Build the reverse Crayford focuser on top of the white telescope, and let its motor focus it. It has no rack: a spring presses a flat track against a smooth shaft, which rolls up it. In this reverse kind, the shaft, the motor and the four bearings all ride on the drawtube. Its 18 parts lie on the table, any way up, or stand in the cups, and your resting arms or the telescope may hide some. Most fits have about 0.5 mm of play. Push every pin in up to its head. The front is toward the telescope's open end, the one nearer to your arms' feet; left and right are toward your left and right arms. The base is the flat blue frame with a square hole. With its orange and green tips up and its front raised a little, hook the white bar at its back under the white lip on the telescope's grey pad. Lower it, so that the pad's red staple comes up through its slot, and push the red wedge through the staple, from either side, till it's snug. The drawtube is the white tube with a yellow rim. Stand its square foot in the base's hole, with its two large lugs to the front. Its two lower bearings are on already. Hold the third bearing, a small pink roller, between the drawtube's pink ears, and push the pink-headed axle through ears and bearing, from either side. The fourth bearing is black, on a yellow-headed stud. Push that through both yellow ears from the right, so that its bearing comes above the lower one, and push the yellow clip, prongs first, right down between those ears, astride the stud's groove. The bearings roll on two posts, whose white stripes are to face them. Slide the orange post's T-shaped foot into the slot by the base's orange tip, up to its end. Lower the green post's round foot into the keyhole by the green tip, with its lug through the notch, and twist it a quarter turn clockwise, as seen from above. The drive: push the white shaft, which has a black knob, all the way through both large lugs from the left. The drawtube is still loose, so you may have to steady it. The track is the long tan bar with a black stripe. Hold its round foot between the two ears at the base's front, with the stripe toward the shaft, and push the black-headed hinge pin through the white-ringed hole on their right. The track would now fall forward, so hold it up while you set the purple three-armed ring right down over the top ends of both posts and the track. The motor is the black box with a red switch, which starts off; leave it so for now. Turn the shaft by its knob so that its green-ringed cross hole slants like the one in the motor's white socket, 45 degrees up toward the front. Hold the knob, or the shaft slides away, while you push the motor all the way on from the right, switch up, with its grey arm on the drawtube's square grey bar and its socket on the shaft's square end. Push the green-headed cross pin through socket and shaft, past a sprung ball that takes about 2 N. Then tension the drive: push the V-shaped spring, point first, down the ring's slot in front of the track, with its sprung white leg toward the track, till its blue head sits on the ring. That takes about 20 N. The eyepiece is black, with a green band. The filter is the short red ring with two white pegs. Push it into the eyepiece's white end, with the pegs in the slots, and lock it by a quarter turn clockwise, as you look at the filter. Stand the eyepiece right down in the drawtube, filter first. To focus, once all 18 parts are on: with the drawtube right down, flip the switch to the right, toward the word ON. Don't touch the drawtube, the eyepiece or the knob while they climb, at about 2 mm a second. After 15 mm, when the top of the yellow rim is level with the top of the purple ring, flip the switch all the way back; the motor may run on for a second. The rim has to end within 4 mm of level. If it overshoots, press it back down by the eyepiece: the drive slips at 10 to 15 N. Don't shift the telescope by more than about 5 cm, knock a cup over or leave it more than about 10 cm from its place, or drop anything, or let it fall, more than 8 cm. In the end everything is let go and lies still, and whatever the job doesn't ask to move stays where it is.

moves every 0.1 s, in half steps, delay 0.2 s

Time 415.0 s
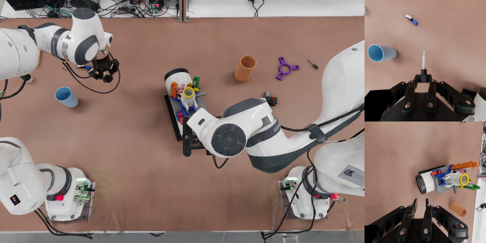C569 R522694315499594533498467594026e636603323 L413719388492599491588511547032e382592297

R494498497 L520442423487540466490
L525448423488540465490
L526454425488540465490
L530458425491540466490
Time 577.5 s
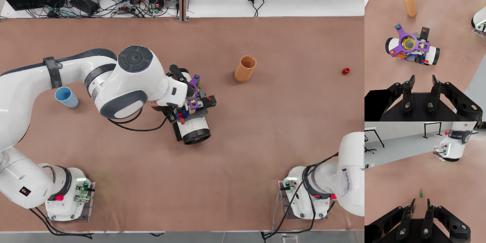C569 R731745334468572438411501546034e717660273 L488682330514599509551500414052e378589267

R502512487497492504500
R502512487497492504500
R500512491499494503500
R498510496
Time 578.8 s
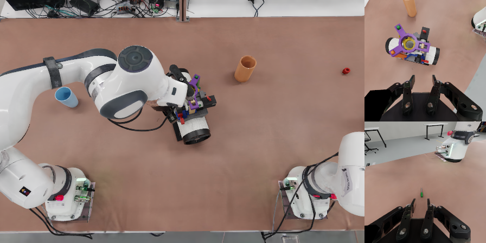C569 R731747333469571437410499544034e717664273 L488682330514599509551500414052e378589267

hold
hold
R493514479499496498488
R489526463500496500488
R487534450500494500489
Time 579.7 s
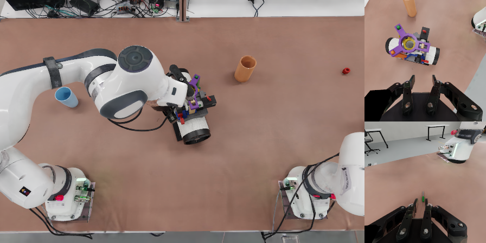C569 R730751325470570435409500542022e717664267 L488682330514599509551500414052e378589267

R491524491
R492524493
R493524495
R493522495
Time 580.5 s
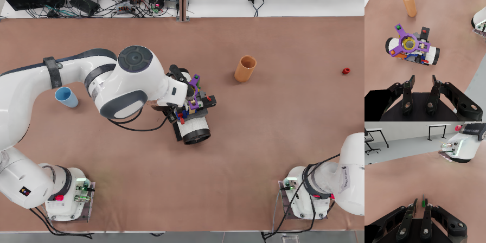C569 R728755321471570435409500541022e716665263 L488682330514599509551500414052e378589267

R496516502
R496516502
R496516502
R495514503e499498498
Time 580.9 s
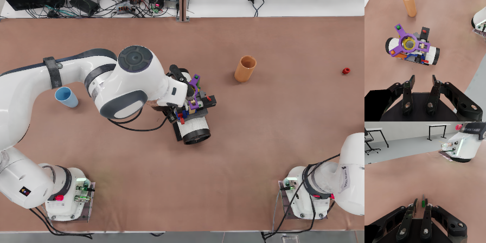C569 R728756321471570435409500541022e716665263 L488682330514599509551500414052e378589267

R495512503e499498498
R496508502
hold
hold
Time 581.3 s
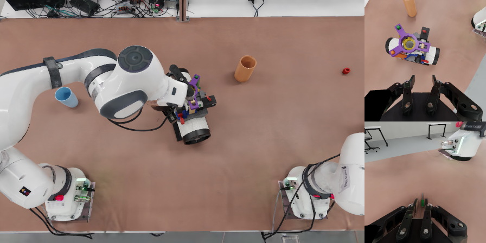C569 R728758321471571436409499541022e716666263 L488682330514599509551500414052e378589267

hold
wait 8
R500496500499500498478
R500496500499500498478
R500496500499500498479
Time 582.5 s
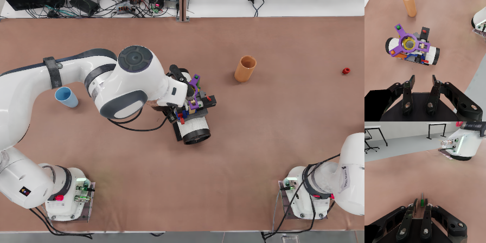C569 R728758321470571436409499541022e716666263 L488682330514599509551500414052e378589267

R501496497499500498492
R501496497499500498492
R501496497499500498492
R501498497
hold
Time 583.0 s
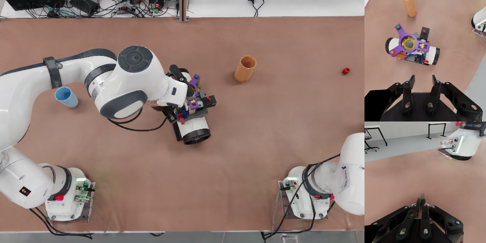C569 R728758322471571436409500541008e716666263 L488682330514599509551500414052e378589267

hold
hold
hold
hold
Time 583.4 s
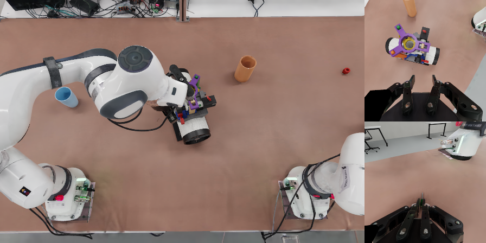C569 R728758321471571436409500541008e716665263 L488682330514599509551500414052e378589268

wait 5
R500474500499498498492 L507500510494504514500
R499452498 L518500520487508527500
R495430498493490488492 L529500532483510541500
R488416495486484478492 L547502545479512545500
R480414493480476467492 L557508551475510547500
R473416492477472462492 L561512551475508547500
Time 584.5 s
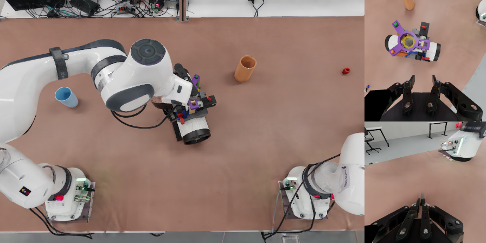C569 R728752322476571434408505539008e715661263 L487681332500600504546504411052e384590277

R470424491478468459492 L550512539482502535500
R476432493482470458492 L541508526489498522500
R484442495486472462492e494460519 L526502511497496511500
R492452498491476466492e493472513 L513490502502496508500
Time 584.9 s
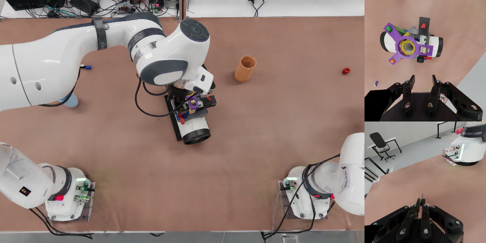C569 R722742320493568427406521528008e715654264 L492683338483598494541502409052e396594293

R498462501495480473492 L504484498506496506500
R502470504498484479492 L499484498506496506500
R506472506499488480492 L502490499505498504500
R508472507499488482492
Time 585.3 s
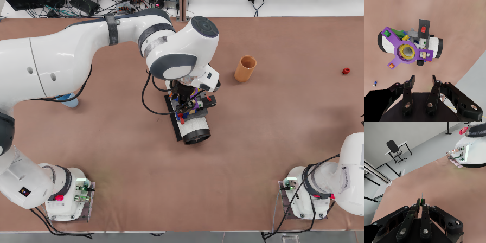C569 R717737319510564423408535517008e713648266 L495683338480598492542501409052e400597298

R509472509499488482492 L499504503
R510470510499488482492 L499506503
R511472512499490482492 L501508502
R517474514500492487492 L501506502
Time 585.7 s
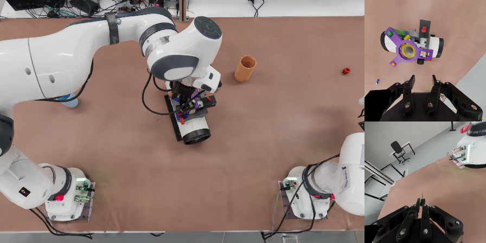C569 R714735318516562423409540513008e713647266 L495681338479598494542504409052e401597298

R519478515501492488492 L501504502
R523480517500494491492
R525482516501494493492
R526482518501496493492
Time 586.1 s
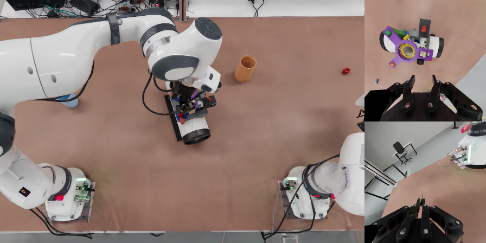C569 R713734317520561423411543511008e713645266 L494682338478597493542503409052e401597298

R524482519501496493492
R520486516502496495492
R514490513
R509494509
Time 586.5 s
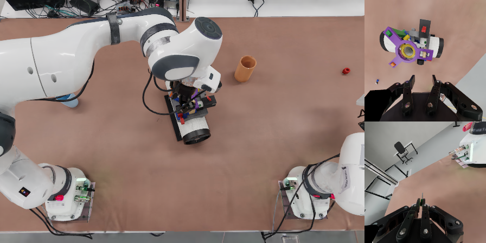C569 R714733318522561424412546510008e713645266 L495682338479597494542503409052e401597298

R506498506
R504500503
hold
hold
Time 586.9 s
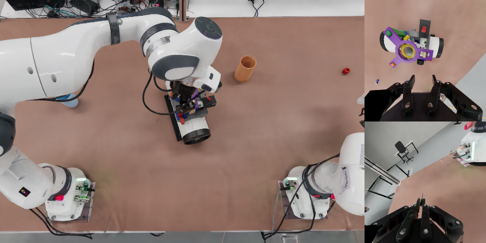C569 R716732319524561424412547510008e713645267 L495682338479597494542503409052e401597298

hold
hold
hold
hold
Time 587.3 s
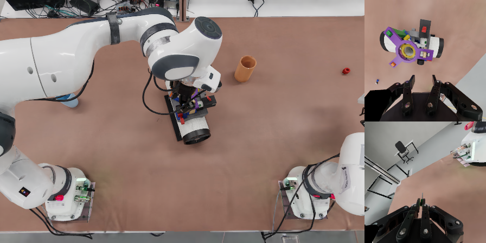C569 R716732320524561424412546510008e713645267 L495682338479597494542503409052e401597298

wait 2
R476486497500492487492
R450470495502482474492
R450470495501482472492
R435462494504476466492
R431458489506476460492
R442462488506480465492
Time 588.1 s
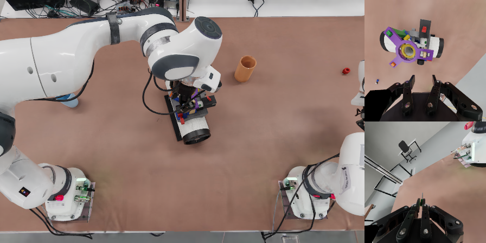C569 R710730320532559426415552504008e712644269 L495682338479597494542503409052e401597298

R432460487509478466492e476438527
R424458486511478465492e473436535
R428460484510482468492
R422460485513480468492
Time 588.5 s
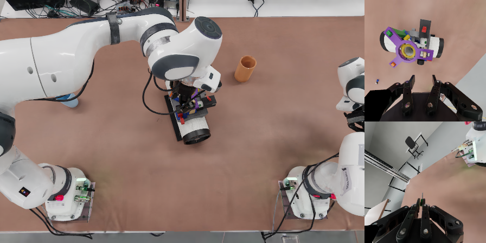C569 R702725319550555433424565496008e711639273 L495682338479597494542503409052e401597298

R417460485514480467492
R420462486515482469492
R415464486518480470492
R414464487520480469492
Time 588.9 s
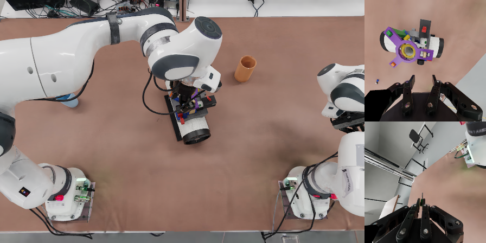C569 R689721318566550444436576492008e708633281 L495682338479597494542503409052e401597298

R416464488521480471492
R413466490522480473492
R411466491524480473492
R412470493525480475492
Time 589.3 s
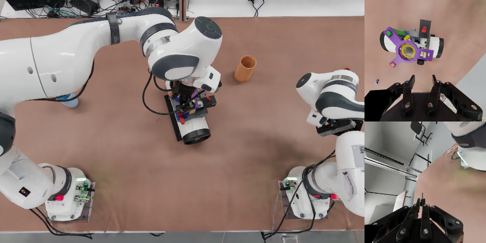C569 R676717317577545456446584492008e703628293 L495682338479598494542503409052e401597298

R409472495525480475492
R408472493528480476492e393438605
R409472495529480478492e383440599
R404472495530480479492
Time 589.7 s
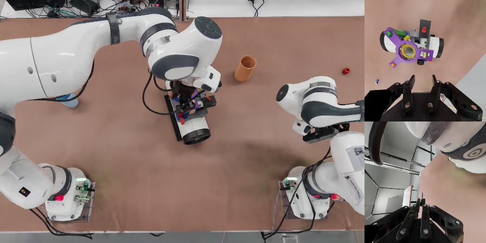C569 R663713317586541470456590496008e693622308 L495682338479598494542503409052e401597298

R402474496531480481492
R402474498532482483492
R398474500533484485492
R398474500534484487492e334438530
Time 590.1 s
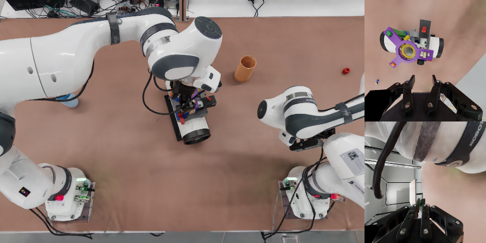C569 R651711316592536485463593501008e679617320 L495682338479598494542503409052e401597298

R398474500534484487492e335444514
R397476498533484489492
R396478497534484491492
R395480495533486494492
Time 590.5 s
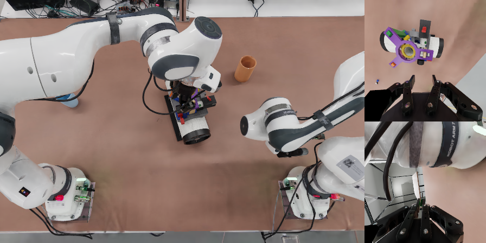C569 R637708316595532502468594510008e657610327 L495682338479598494542503409052e401597298

R395480495534486495492
R395480495534486495492
R397478494535484497492
R396480492534484500492
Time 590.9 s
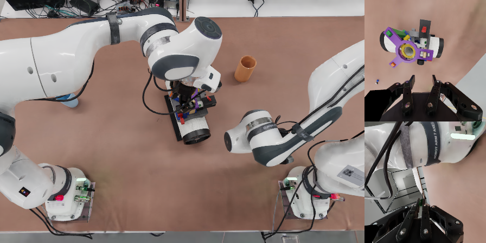C569 R622706317595527518469593520008e635606326 L495682338479598494542503409052e401597298

R396480492535484502492
R401480489533486503492
R402480491531484504492
R403480493532484505492
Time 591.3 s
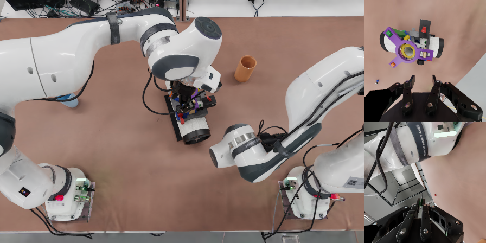C569 R605704318591522535466588532008e616604319 L495682338479598494542503409052e401597298

R408482497531484506492
R406486503531480506492
R403490505530478509492
R411498503527480508492
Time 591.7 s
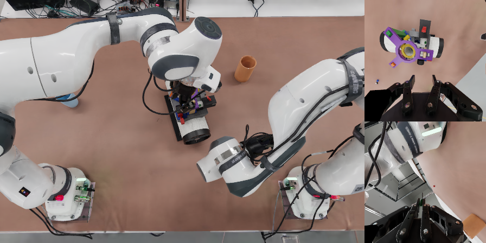C569 R591701317586518547460582541008e604605313 L495682338479598494542503409052e401597298

R410502501525478509492
R408508502526478511492
R417512501524480510492
R414512501524480512492e438544499
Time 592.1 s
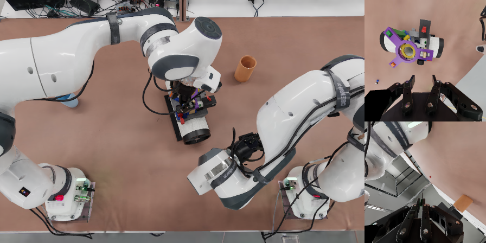C569 R579698319579515560451574546008e597606310 L495682338479598494542503409052e401597298

R411512503525478514492e438544495
R424512502523482513492
R420512504522478515492
R417512506524476519492
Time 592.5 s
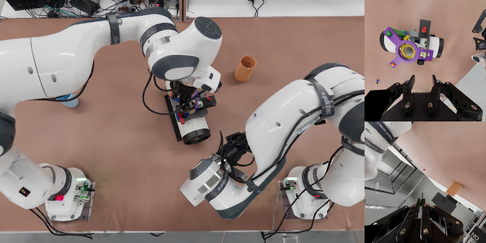C569 R564697320568511572439563548008e590610307 L495682338479598494542503409052e401597298

R432516505519480515492
R430516506521478518492
R423518509523476522492
R442520506518482517492
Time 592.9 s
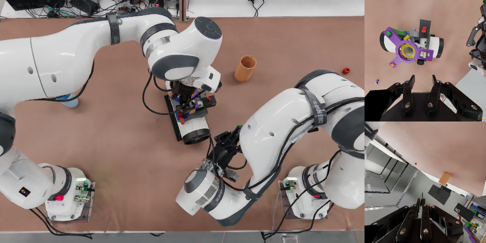C569 R554696322559509581429553546008e586611304 L495682338479598494542503409052e401597298

R440520507518480520492
R433520511519476524492
R425520517521470530492
R426524519520468533492
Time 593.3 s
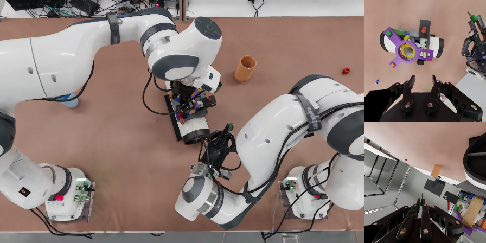C569 R544695324547506588418540541008e584613302 L495682338479598494542503409052e401597298

R433528522517466536492
R439528526515464537492e503496496
R452528528513464536492e510488497
R461524528511464537492
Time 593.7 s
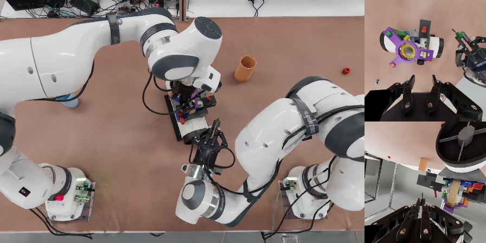C569 R531694327531502595407522530008e583613301 L495682338479598494542503409052e401597298

R472514529509466534492
R481508528508470532492
R492506532504472529492
R496508531503474528492
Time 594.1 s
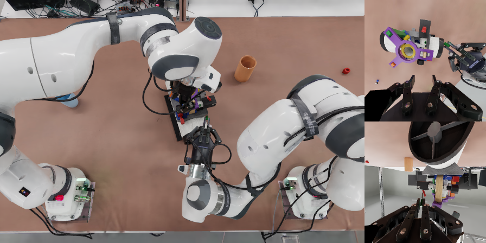C569 R523696331515500599401504515008e584612301 L495682338479598494542503409052e401597298

R504512525501480520492
R507512521500482516492
R506514520498482517492
R505514518498484517492
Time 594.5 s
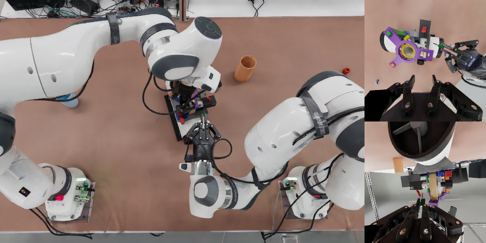C569 R520695335503498600400492503008e588608300 L495682338479598494542503409052e401597298

R506512520499484519492
R503512519499482519492
R503514519498482517492
R508516514496488514492
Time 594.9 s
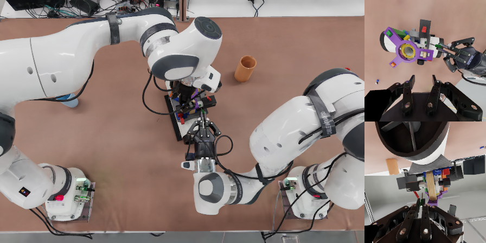C569 R519695337497497600401485497008e590607300 L495682338479598494542503409052e401597298

R511514508496492509492
R511514503497494506492
R509514500497494506492
R509516500496496505492
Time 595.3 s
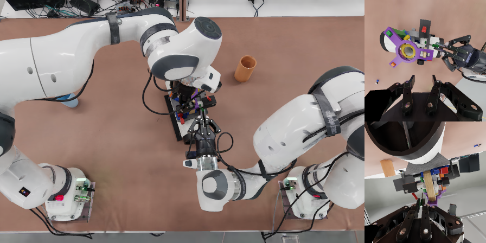C569 R519695339493497600402481493008e592605300 L495682338479598494542503409052e401597298

R509516500496496505492
R508512502496496505492
R506506503
R504502503
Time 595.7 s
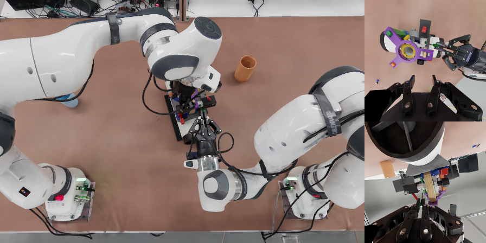C569 R519696339492498600402480492008e592605300 L495682338479598494542503409052e401597298

hold
hold
hold
hold
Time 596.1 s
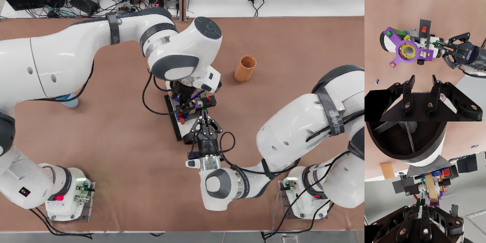C569 R520696339491498600403478491008e594604300 L495682338479598494542503409052e401597298

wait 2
R498502501501500497492
R497502504500498496492
R497502504502496495492
R498502505501496493492
R500502509501496493492
R500500509502496490492
R500498509502496490492
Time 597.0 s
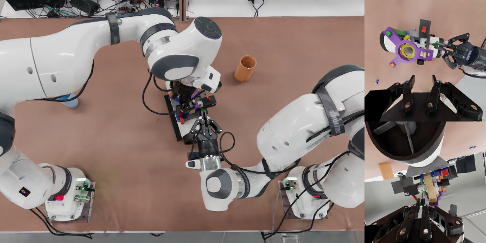C569 R519697339489499599403478489008e594604300 L495682338479598494542503409052e401597298

R500496509502496490492
R500496509502494490492
R500496509503494489492
R501496506502496490492
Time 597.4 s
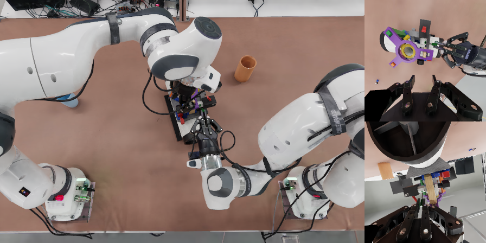C569 R519697340487499599403480487008e595604300 L495682338479598494542503409052e401597298

R503496505502498492492
R500494504502498495492
R499494503
R499496503
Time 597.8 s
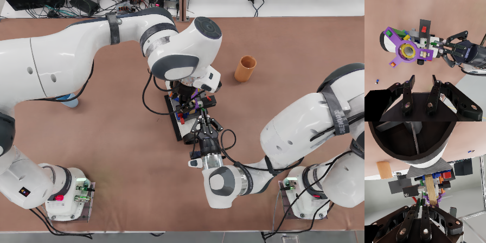C569 R519697340485499599403483485008e596603299 L495682338479598494542503409052e401597298

hold
hold
hold
hold
